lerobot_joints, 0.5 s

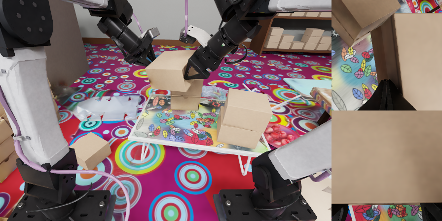R joints 18 70 66 -48 -18 -41, 289 -83 444, 46 47 -75, 85 -49 22, 72. L joints -14 100 90 -58 41 12, 356 31 431, 13 -70 -70, -60 -61 51, 0. Camera -183 11 623, 82 -3 -57, -2 -100 2
{"right_j1.pos": 17.9, "right_j2.pos": 69.5, "right_j3.pos": 65.9, "right_j4.pos": -48.3, "right_j5.pos": -17.7, "right_j6.pos": -40.6, "right_grip.pos": 80, "left_j1.pos": -13.8, "left_j2.pos": 99.9, "left_j3.pos": 90.1, "left_j4.pos": -57.9, "left_j5.pos": 41.0, "left_j6.pos": 12.2, "left_grip.pos": 0}

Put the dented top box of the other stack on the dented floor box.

{"right_j1.pos": 41.3, "right_j2.pos": 81.5, "right_j3.pos": 59.5, "right_j4.pos": -18.1, "right_j5.pos": 1.1, "right_j6.pos": -16.9, "right_grip.pos": 81, "left_j1.pos": 3.0, "left_j2.pos": 104.0, "left_j3.pos": 83.4, "left_j4.pos": -69.5, "left_j5.pos": 48.4, "left_j6.pos": 44.8, "left_grip.pos": 0}
